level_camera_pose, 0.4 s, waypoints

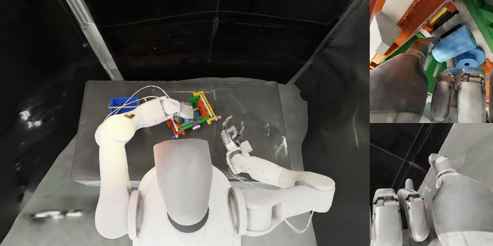R 261 1050 366, 47 -11 87, 88 13 -46, 49, tips -53 -65 200, -51 -126 201, -25 -77 96, -5 -80 91, 13 -87 82. L 5 1167 410, -2 100 1, 90 1 43, 30, tips -45 76 196, -45 116 196, -25 77 98, -4 79 93, 14 85 83. Camera 1210, 0 95 32, 100 0 0
R565762342547489587588513454049t500500500i500500500m500500500r500500500l500500500 L501792353498600501590501543030t500500500i500500500m500500500r500500500l500500500

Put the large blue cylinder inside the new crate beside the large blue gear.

Rt500501500 L501792353498600501590501544036t499498501
